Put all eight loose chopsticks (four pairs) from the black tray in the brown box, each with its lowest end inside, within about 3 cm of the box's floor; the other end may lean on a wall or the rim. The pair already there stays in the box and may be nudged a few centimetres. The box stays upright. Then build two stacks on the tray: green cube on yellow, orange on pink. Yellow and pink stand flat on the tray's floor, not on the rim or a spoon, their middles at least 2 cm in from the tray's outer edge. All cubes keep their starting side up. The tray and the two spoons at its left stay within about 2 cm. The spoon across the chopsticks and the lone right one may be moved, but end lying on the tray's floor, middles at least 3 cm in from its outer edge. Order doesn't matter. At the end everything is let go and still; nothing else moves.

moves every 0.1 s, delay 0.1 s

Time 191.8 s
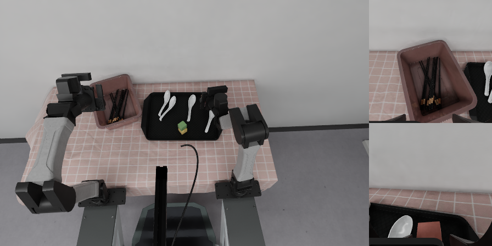C561 R529731414473532591596513524059 L407684374498566575600498504073

R499482502505500501500
R499464503509500501500
R499445504512500502500
R502434495511501501500
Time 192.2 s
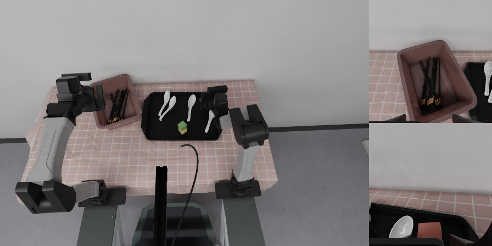C561 R529727415472529592596513525059 L407684374498566575600498504073

R505433486507501500500
R517433473499503498500
R529433463494504496500
R542427463493506494506
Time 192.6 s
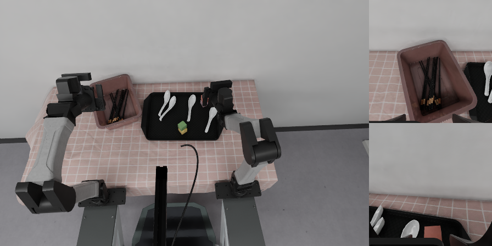C561 R532715406474537589597513523059 L407684374498566575600498504073

R548418469495506492506
R552418472494505491509
R554425470493504490505
R549436475494502490507
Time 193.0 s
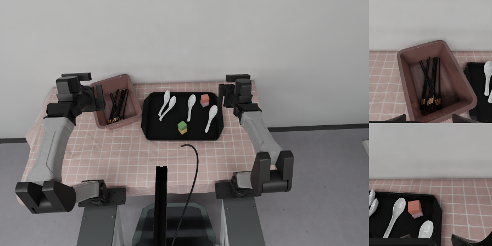C561 R550699391486559579599510510067 L407684374498566575600498504073

R542445478495500490500
R529456487499498491500
R520466495501498493500
R510478500502497495500
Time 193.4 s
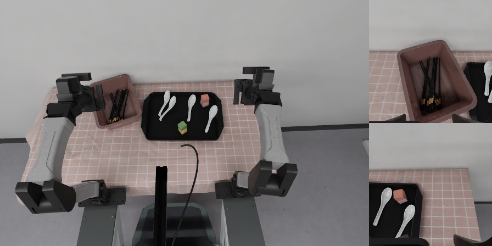C561 R564686382494569572600504505072 L407684374498566575600498504073

R505485503503497496500
R502487504504497497500
R501487504504498497500
R501487504504499497500
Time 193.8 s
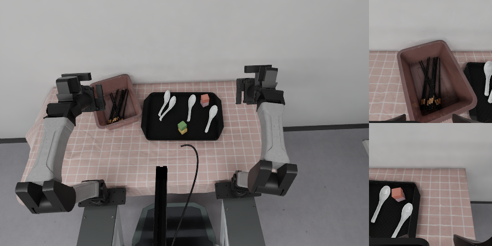C561 R566685382494570571600502506072 L407684374498566575600498504073

R502487504504499498500
R501488503503499498500
R501492502
R501496501
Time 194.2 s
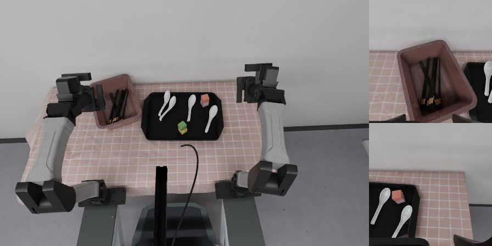C561 R566682383494568573600501507072 L407684374498566575600498504073

hold
hold
hold
hold
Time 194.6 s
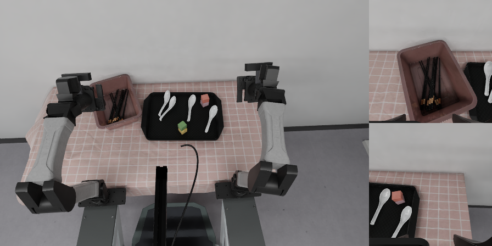C561 R566682383494568573600500508072 L407684374498566575600498504073

hold
hold
hold
hold
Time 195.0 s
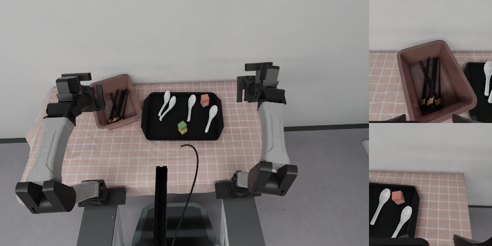C561 R566681383494568573600500508072 L407684374498566575600498504073

hold
hold
hold
hold
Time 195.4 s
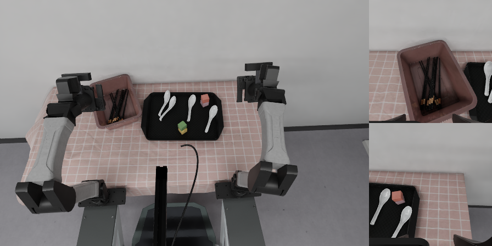C561 R566681383494568573600500508072 L407684374498566575600498504073

hold
hold
hold
hold
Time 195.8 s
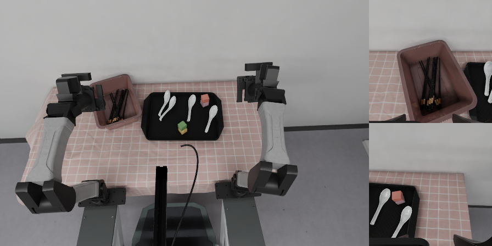C561 R566681383494568573600500508072 L407684374498566575600498504073

done
